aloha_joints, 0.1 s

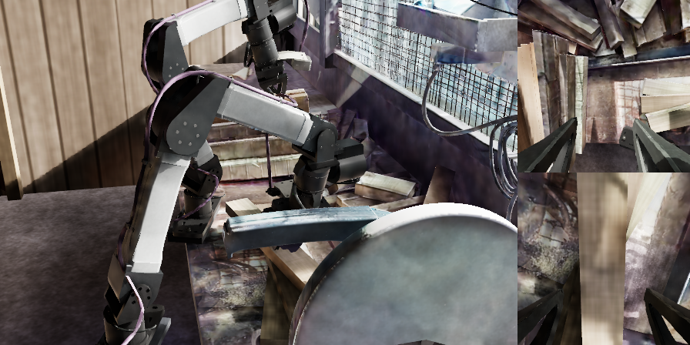R joints 38 110 84 -63 -18 -87, 249 30 110, -19 25 -95, 81 58 -1, 80. L joints 48 72 88 -87 3 35, 167 398 297, 27 20 -94, 23 -96 -14, 57. Camera 337 -938 665, -15 91 -39, 99 16 0
[0.829, 1.258, 1.529, -1.511, 0.060, 0.604, 0.63, 0.665, 1.916, 1.458, -1.108, -0.315, -1.525, 0.90]

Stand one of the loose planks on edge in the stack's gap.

[0.829, 1.258, 1.529, -1.511, 0.060, 0.604, 0.62, 0.655, 1.947, 1.357, -0.962, -0.347, -1.528, 0.90]
